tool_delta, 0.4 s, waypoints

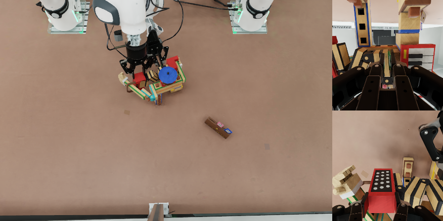R -105 851 447, -2 96 -29, 92 13 36, 45. L -8 909 517, 35 21 -91, 93 -2 36, 12. Camera 1050, 1 95 32, 100 -2 0

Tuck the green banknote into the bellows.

R499500500500500500459 L502509467498501498499
